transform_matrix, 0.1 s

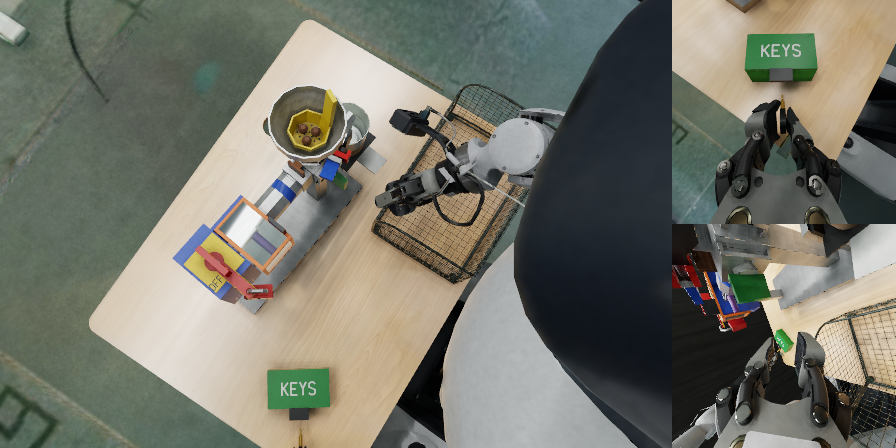R 270 -129 219, 56 54 -62, -35 -52 -78, 29. L 161 312 47, 47 -69 -56, -83 -56 0, 7. Camera 220 101 1107, 11 -17 -98, -84 -54 0
right matrix: 0.747 -0.351 0.565 0.270 -0.657 -0.524 0.542 -0.129 0.105 -0.776 -0.622 0.219; gripper: 0.029
left matrix: 0.315 -0.827 0.465 0.161 -0.461 -0.562 -0.687 0.312 0.830 0.002 -0.558 0.047; gripper: 0.007

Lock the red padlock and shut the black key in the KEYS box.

right matrix: 0.776 -0.387 0.497 0.282 -0.621 -0.608 0.495 -0.157 0.111 -0.693 -0.713 0.206; gripper: 0.000
left matrix: 0.316 -0.828 0.464 0.161 -0.460 -0.561 -0.688 0.312 0.829 0.004 -0.559 0.047; gripper: 0.000
